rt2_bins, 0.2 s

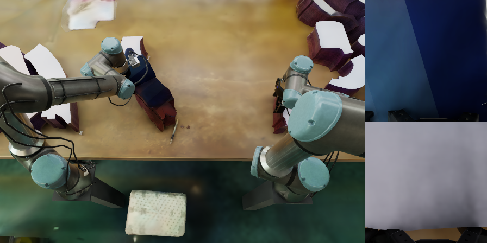R 376 -448 49, 0 0 -100, -99 12 0, 87. L 472 276 43, 0 0 -100, -87 -50 0, 88. Camera -194 -20 1095, 41 2 -91, 1 -100 -1

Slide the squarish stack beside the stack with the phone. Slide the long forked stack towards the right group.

0 126 123 128 128 128 128 1 131 119 128 128 128 125 0
